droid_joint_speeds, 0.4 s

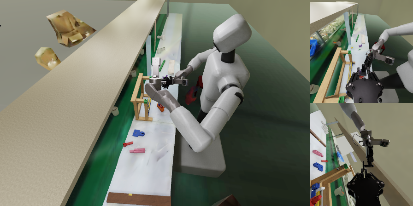R joints 20 56 -61 -113 -33 -13 -34, 373 -12 284, 51 78 36, 12 -47 87, 5. L joints -76 56 69 -106 -67 36 -49, 386 16 336, -3 -88 -47, -99 -3 11, 29. Camera 303 798 906, 10 -70 -71, -99 -15 0

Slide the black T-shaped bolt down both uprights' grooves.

[0.00, 0.00, 0.00, 0.00, 0.00, 0.00, 0.00, 1.00, 0.03, -0.07, 0.02, -0.01, 0.00, 0.00, 0.09, 0.62]
